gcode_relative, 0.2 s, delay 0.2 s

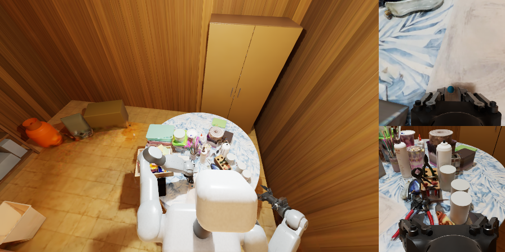R 298 -452 208, 75 31 -59, 39 -92 2, 89. L 404 16 15, 2 -21 -98, -99 -12 1, 27. Camera -83 59 1308, 67 0 -74, 2 -100 2

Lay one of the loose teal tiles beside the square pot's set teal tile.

T2 G91 G1 X0.0 Y-0.5 Z0.4 A-0.2 B-0.2 C0.3 S0.0
